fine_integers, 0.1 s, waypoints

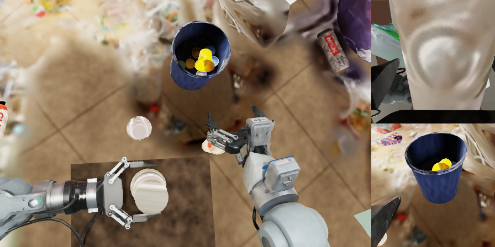R 423 -197 252, 81 14 -57, 16 -99 -1, 101. L 247 -39 232, 5 -100 -3, 100 5 0, 100. Camera 300 -3 865, 14 -15 -98, -2 -99 15
42319,-19720,25154,-27083,-2182,-14066,10140,24678,-3900,23161,11884,12535,-11561,10031

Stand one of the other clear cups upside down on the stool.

42319,-19719,25155,-27083,-2182,-14066,10140,24671,-3894,23122,11844,12600,-11475,10098
